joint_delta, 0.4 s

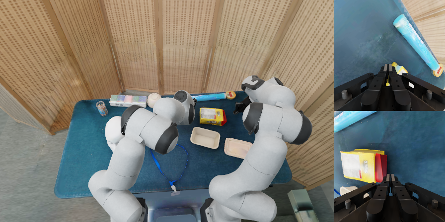R joints -25 28 3 -110 29 125 -83, 575 -400 111, 3 44 -90, -6 -90 -44, 2. L joints -41 31 7 -116 -34 175 -96, 598 -113 110, 39 -28 -88, 64 -60 47, 1. Camera -176 32 1198, 57 1 -82, 1 -100 -1

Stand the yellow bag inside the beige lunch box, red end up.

R510508500515489500519498 L500513494508495509499499
